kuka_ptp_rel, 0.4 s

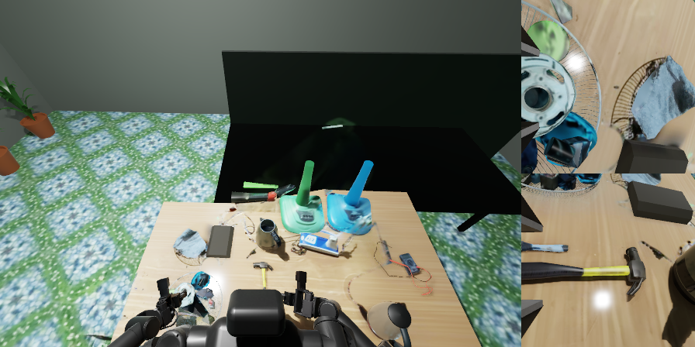R joints 20 -49 19 -131 -94 36 -35, 249 -108 166, 34 52 -78, 6 -84 -53, 65. L joints 73 63 23 -124 82 6 28, 244 421 136, 56 7 -82, 27 -96 11, 62. Camera -55 -24 1432, 66 3 -75, 4 -100 0

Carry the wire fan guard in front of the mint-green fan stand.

R: PTP_REL {A1 -13.38, A2 18.29, A3 14.36, A4 11.62, A5 5.49, A6 5.45, A7 -5.91}
R: GRIP(65.6)
L: PTP_REL {A1 7.68, A2 3.47, A3 16.78, A4 13.25, A5 10.11, A6 18.70, A7 -25.10}
L: GRIP(62.5)
